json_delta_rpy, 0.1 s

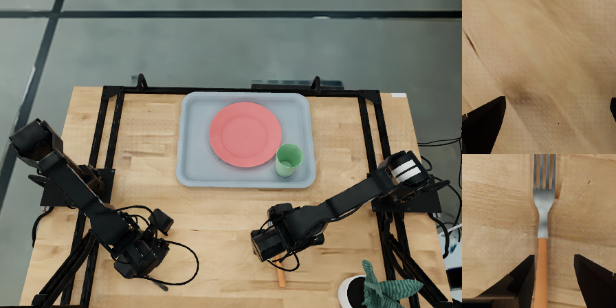R -159 -115 79, 4 3 -100, 17 -98 -2, 29. L -175 244 58, 2 -24 -97, -81 57 -16, 80. Camera -318 30 1043, 40 0 -92, 2 -100 0

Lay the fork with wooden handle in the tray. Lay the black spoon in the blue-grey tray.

{"right": {"position": {"x": -4.3, "y": 1.3, "z": -4.6}, "rotation": {"roll": -0.3, "pitch": 0.5, "yaw": -0.2}}, "left": {"position": {"x": -10.5, "y": 5.0, "z": -2.1}, "rotation": {"roll": 0.8, "pitch": 1.2, "yaw": 0.1}, "grip": 0.99}}
